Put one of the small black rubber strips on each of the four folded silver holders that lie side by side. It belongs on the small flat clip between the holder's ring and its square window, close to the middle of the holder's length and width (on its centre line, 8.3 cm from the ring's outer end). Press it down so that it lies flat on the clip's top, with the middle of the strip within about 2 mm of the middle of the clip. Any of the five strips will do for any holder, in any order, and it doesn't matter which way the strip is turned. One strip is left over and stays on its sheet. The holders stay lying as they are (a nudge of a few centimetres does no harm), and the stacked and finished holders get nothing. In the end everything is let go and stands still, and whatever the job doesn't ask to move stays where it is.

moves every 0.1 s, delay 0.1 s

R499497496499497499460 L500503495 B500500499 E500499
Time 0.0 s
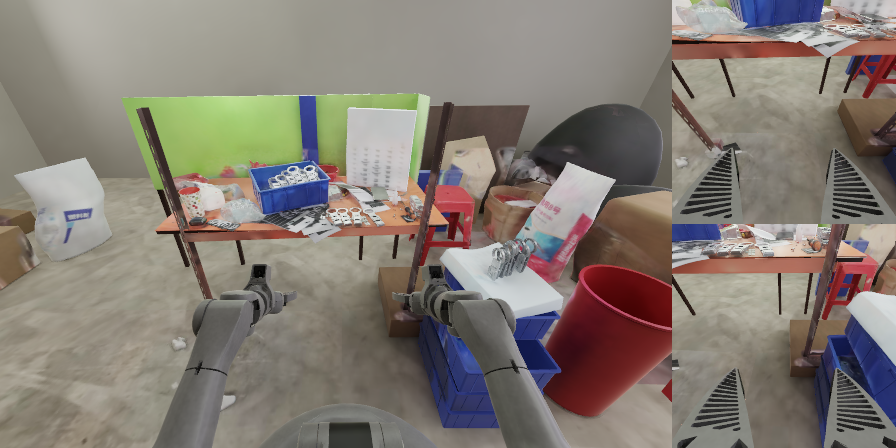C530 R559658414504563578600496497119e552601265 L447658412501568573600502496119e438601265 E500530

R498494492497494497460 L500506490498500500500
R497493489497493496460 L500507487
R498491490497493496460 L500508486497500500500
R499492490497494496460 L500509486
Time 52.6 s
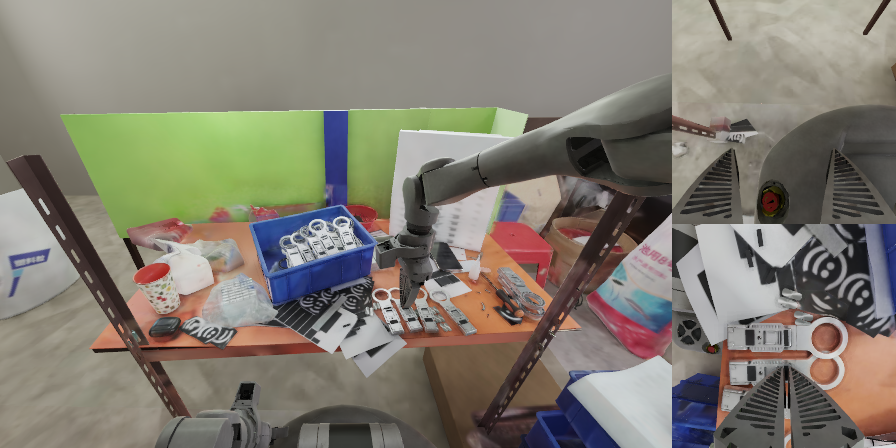C530 R546646387498600506483494598004e590524323 L449706338501593536600500496119e440602228 E500530

R500502499
R499502499
R499502499
R500502499
R500502499
R500502499
R500502499
R500502499
R500502499500501500514
R500502499500501500508
R500502498500501500507
R500502496
R500502496
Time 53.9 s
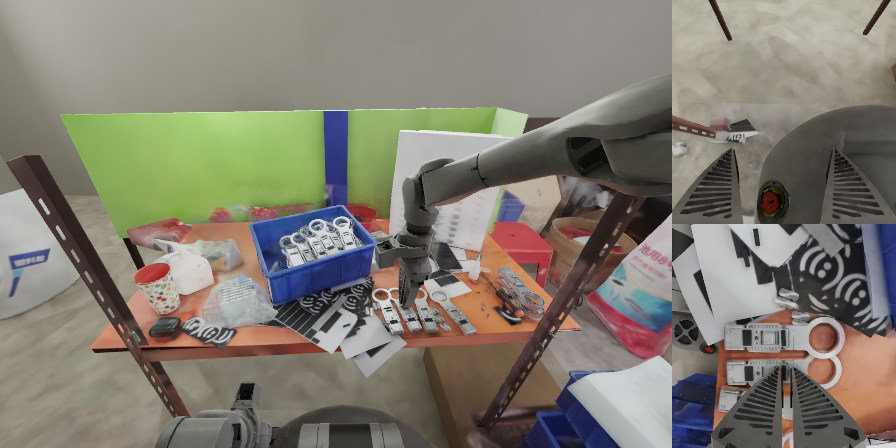C530 R546646388498600507483493598011e590524323 L449706338501593536600500496119e440602228 E500530

R500502496
R500496496
R500489496
R500491497499500500488
R501495500499501500488
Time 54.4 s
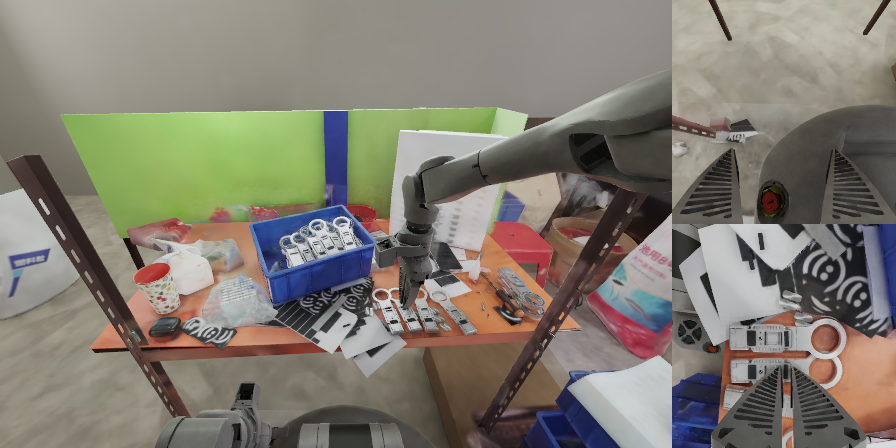C530 R546644386498600506482493598006e590523323 L449706338501593536600500496119e440602228 E500530

hold
hold
R498500498
R498500498
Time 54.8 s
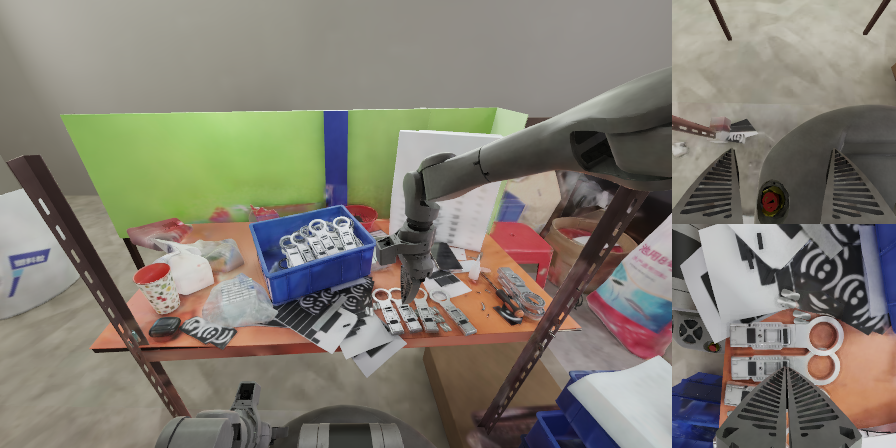C530 R547643387498600506483494598000e590523323 L449706338501593536600500496119e440602228 E500530

R499503498
R499505499
R499506500
R499505502
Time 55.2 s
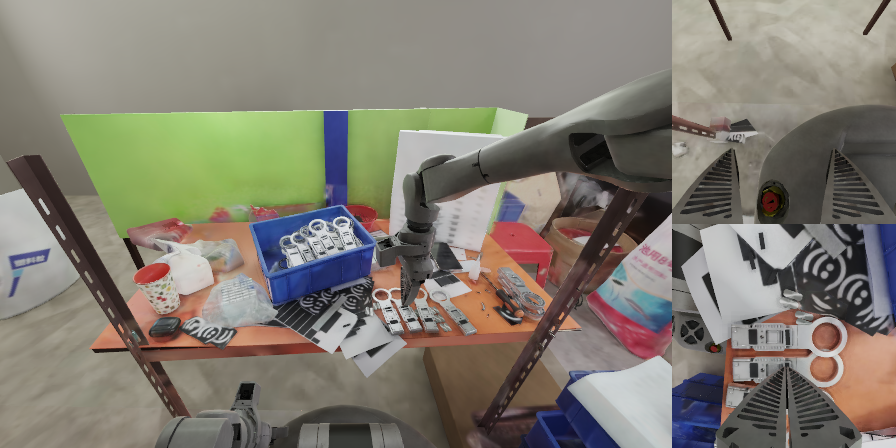C530 R546644386498600505483495598000e590523323 L449706338501593536600500496119e440602228 E500530

R499504502
R499504501
R499504501
R499503501
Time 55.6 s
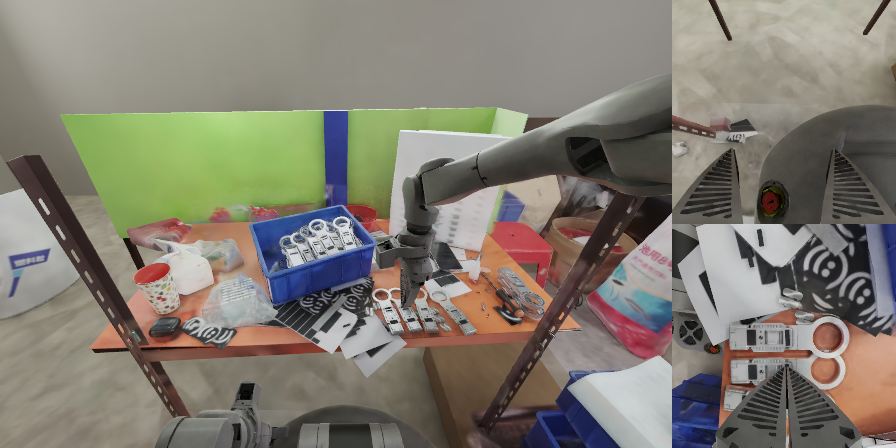C530 R546645386498600505484495598000e590524324 L449706338501593536600500496119e440602228 E500530

R499502501
R499502501
R499502501
R499501501
R499501501
R499502501
R499501501
R499501501
R499501501
R499501501
R499501501
R499501501
R499495501
R499489501
R500484501501500500514
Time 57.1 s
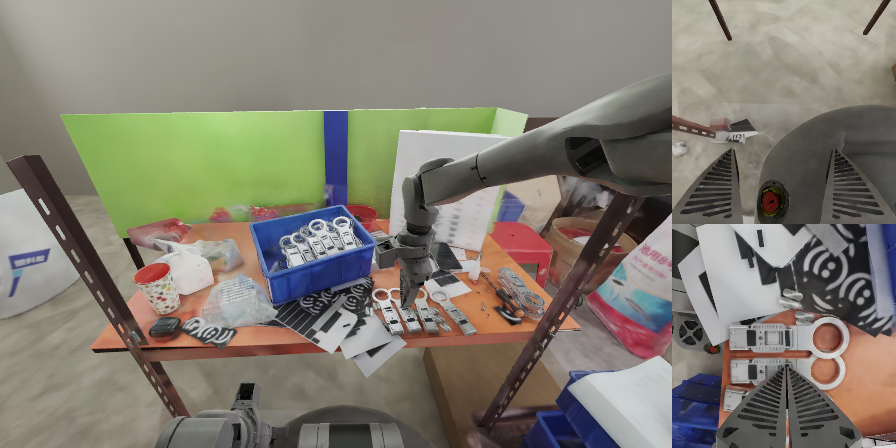C530 R546645386498600505483495598000e590524324 L449706338501593536600500496119e440602228 E500530

R501482502501500500513
R501488503500500500511
R501495502
R500498502
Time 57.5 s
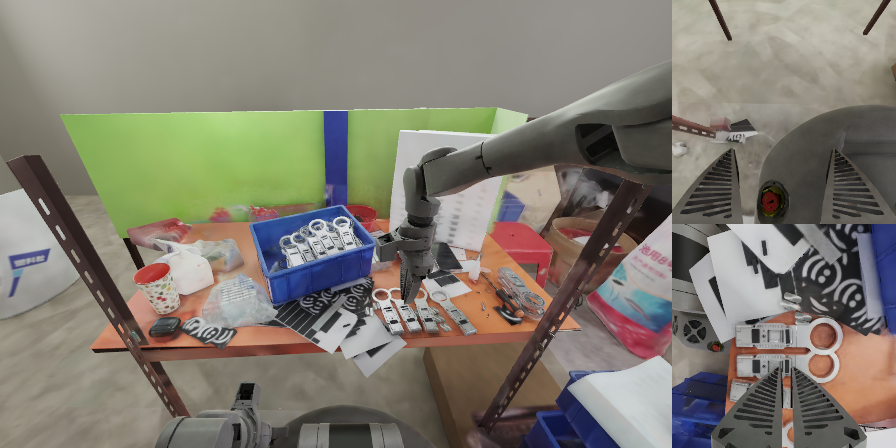C530 R546640386498600505483494598011e590521323 L449706338501593536600500496119e440602228 E500530

hold
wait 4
R473500495501497500500e488499505
R416501478501491500500e459500513
R375503453500486500500e435502516
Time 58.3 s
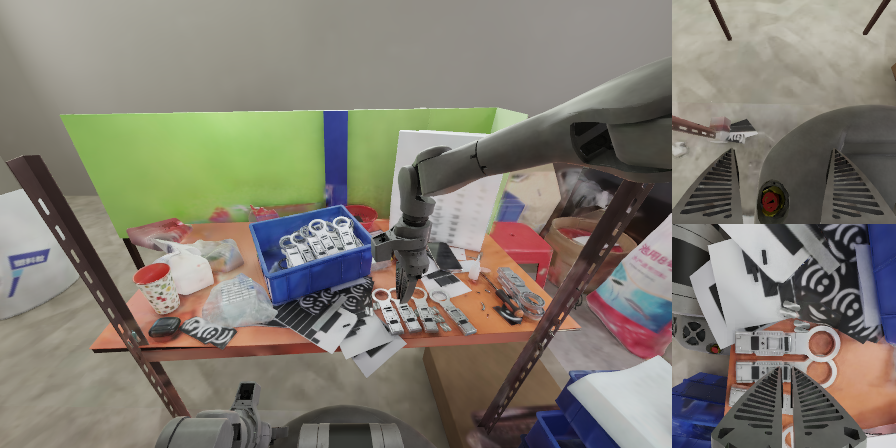C530 R538639385497600506480493598011e587521324 L449706338501593536600500496119e440602228 E500530

R396506447499487499500e442503511
R453506468499493499500e472502504
R490504491
R501502499
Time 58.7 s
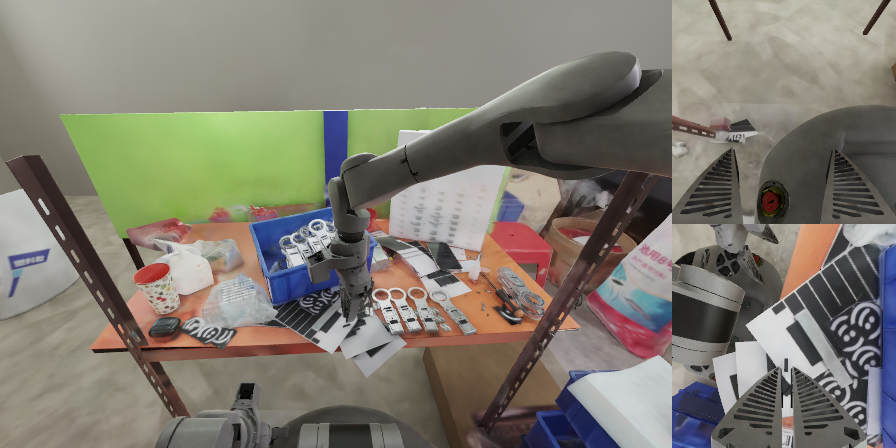C530 R506640371496600505467494594011e570521328 L449706338501593536600500496119e440602228 E500530

R501502499
R501502499
R501502500
R501502499
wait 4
R498503500
R495506499501501500500
R496505499
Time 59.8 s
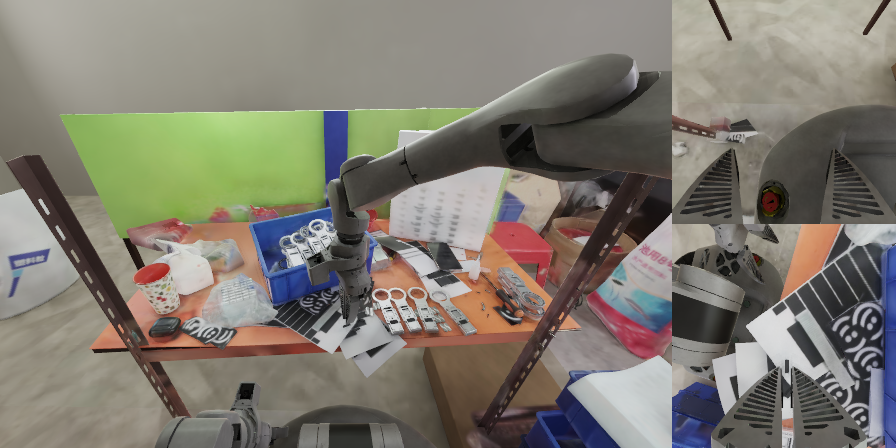C530 R506641370497600506468494594011e569521328 L449706338501593536600500496119e440602228 E500530

R496504498
R495504500
R496503500
R497503501
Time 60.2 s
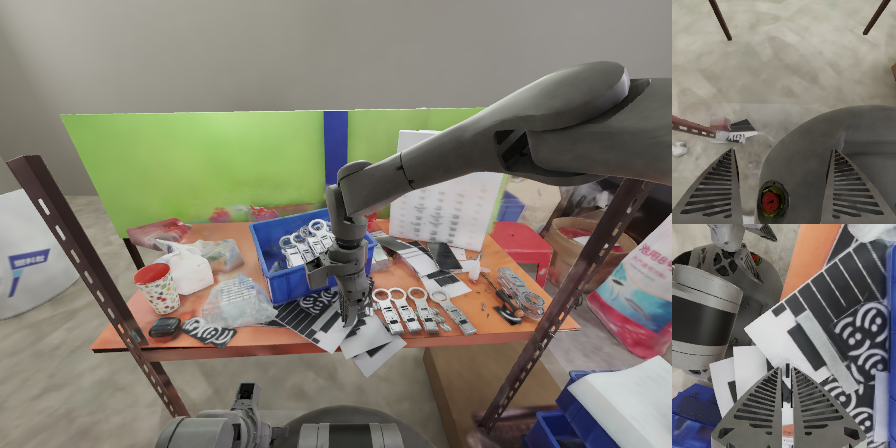C530 R505643370497600506468493595011e568523328 L449706338501593536600500496119e440602228 E500530

R497503501
R497504501
R498503501
R499503502
